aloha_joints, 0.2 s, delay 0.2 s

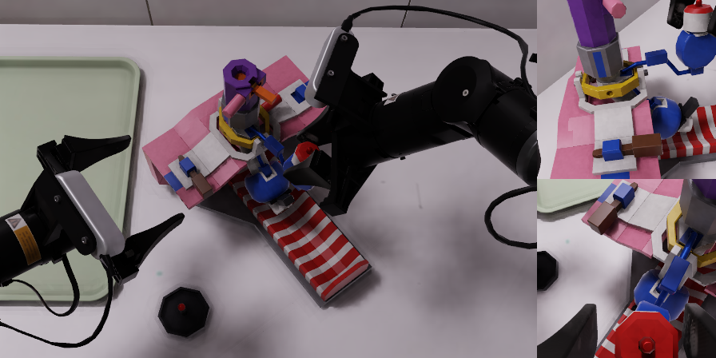R joints 25 101 -69 44 46 -74, 323 -31 185, 13 65 -75, 96 -28 -8, 45. L joints -1 82 -20 64 -54 -21, 283 138 197, 60 -74 -31, -80 -59 -15, 98. Camera -28 -8 864, 43 2 -90, 2 -100 -1
[-0.022, 1.424, -0.344, 1.117, -0.936, -0.369, 0.98, 0.431, 1.756, -1.205, 0.769, 0.806, -1.287, 0.45]

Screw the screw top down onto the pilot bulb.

[-0.022, 1.424, -0.344, 1.117, -0.936, -0.369, 1.00, 0.425, 1.743, -1.216, 0.781, 0.819, -1.304, 0.46]
